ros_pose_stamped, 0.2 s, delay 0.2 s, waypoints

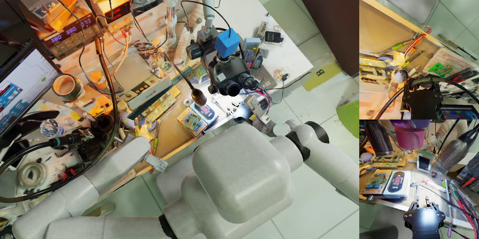R 245 -246 37, 83 20 -53, 24 -97 2, 23. L 324 225 92, 30 17 -94, -51 86 0, 60. Camera 75 125 1131, 21 -13 -97, -52 -85 0
right_pose: {position: {x: 0.2450, y: -0.2463, z: 0.0365}, orientation: {x: -0.866, y: -0.112, z: -0.484, w: 0.052}}
right_gripper: {position: 0.0230}
left_pose: {position: {x: 0.3239, y: 0.2246, z: 0.0915}, orientation: {x: -0.259, y: 0.950, z: 0.046, w: 0.169}}
left_gripper: {position: 0.0604}

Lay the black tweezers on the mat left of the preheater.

right_pose: {position: {x: 0.2416, y: -0.2308, z: 0.0381}, orientation: {x: -0.865, y: -0.101, z: -0.489, w: 0.055}}
right_gripper: {position: 0.0216}
left_pose: {position: {x: 0.3238, y: 0.2254, z: 0.0917}, orientation: {x: -0.262, y: 0.949, z: 0.046, w: 0.167}}
left_gripper: {position: 0.0608}
